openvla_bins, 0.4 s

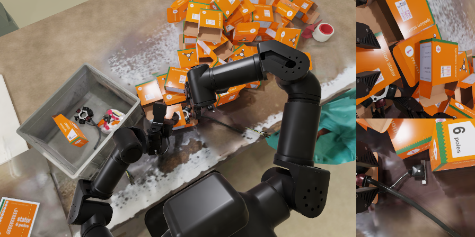R 77 -32 1016, -1 32 95, 24 92 -31, 37. L -41 -19 985, 13 -36 92, 98 18 -7, 41. Camera 981, 0 -33 -94

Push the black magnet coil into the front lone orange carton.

101 133 131 122 107 135 86 128 128 128 128 128 128 95
